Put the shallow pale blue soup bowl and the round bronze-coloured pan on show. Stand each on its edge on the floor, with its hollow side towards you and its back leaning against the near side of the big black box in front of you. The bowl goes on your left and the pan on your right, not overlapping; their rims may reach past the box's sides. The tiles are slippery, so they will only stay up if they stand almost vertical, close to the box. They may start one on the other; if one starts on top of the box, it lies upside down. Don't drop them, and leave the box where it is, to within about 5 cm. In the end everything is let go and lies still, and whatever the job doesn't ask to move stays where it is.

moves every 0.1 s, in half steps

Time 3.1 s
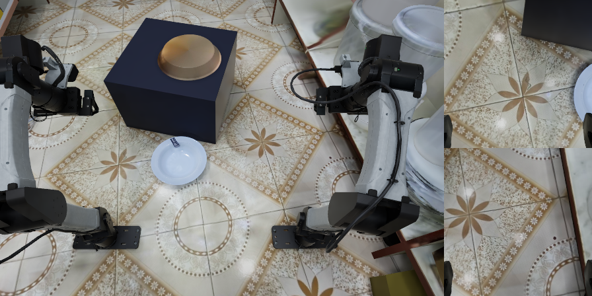C558 R578630365500586550600500500098 L400635367502589545600498500098

L514498527506504500460
L530498554512510497460
L541498573516512497460
L536500556510510495460
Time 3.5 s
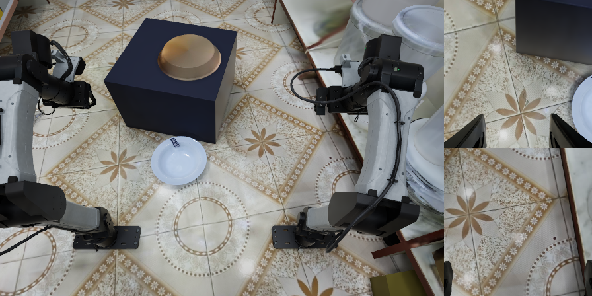C558 R578630365500586550600500500098 L404635375504586550600498495038

L540498553512510493460
L543494563516510493472
L551492575518514493487
L544498555509512491500
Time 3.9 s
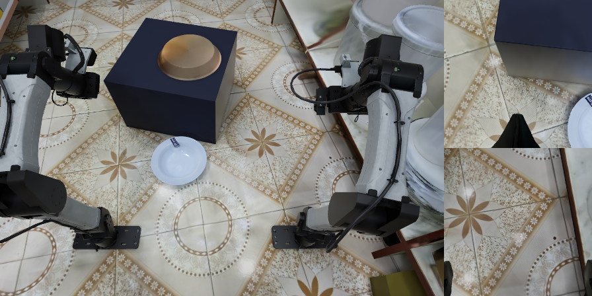C558 R578630365500586550600500500098 L409636386508582556599498489000

L544496557511512491500
L547484567517514491500
L555480576521516490500
L546482559515514491500
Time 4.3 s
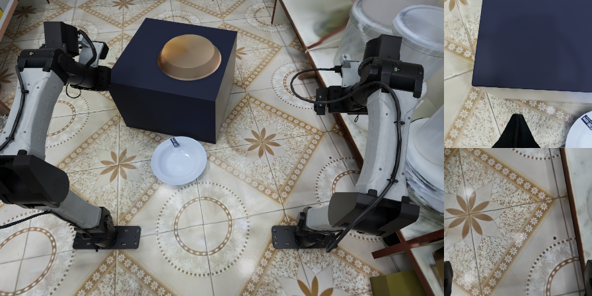C558 R578630365500586550600500500098 L414637396513578561598497483000

L548478559517514491500
L551470569522514492500
L558470578524516492500
L546476559516514493500
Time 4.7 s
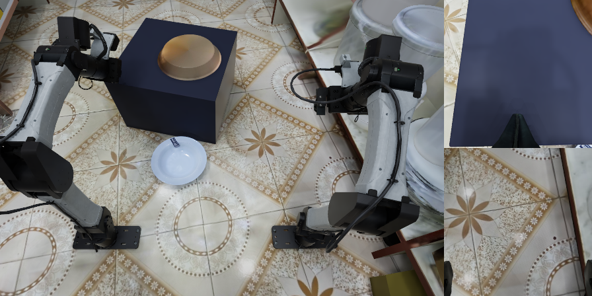C558 R578630365500586550600500500098 L421637407518573566597497477000

L546478559515514491500
L551470567521516490500
L560470578523518490500
L550478557516516493500
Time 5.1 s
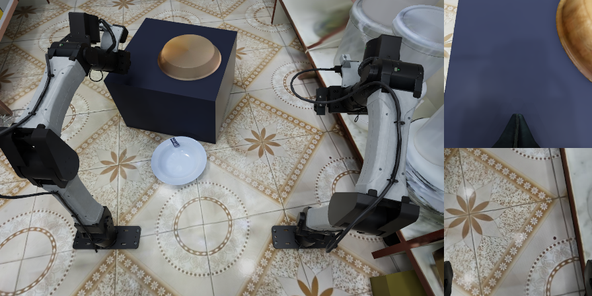C558 R578630365500586550600500500098 L425636417523567571596497472000

L550478559516516493500
L553470566522518492500
L553468566522518494500
L552476561518520495500
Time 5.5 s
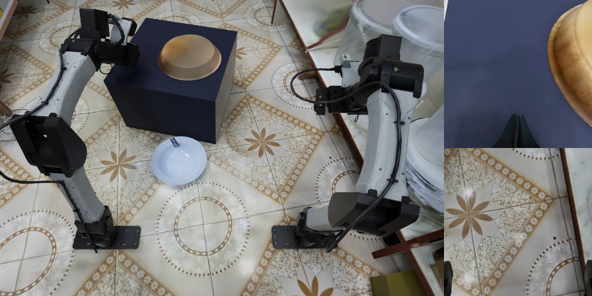C558 R578630365500586550600500500098 L432636429529561574594497466000

L550476555518518495500
L546472551518518495500
L538474531514514497500
L534474526514512497500
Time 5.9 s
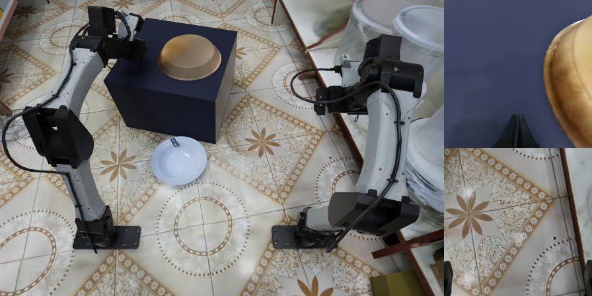C558 R578630365500586550600500500098 L435636436533557575592497461000

L532472524514512497500
L532472526514512497500
L532478524512512497500
L529478520510510497500
